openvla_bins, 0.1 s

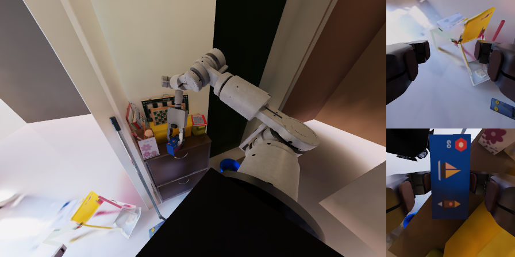R -145 118 869, -13 93 35, -86 -28 43, 54. L -779 709 579, -55 27 79, 64 -47 61, 102. Base. Head -50 36. Camera 670, -1 -81 -58

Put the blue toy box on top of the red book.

131 122 126 128 131 128 134 128 128 128 128 128 128 255 128 128 128 128 128
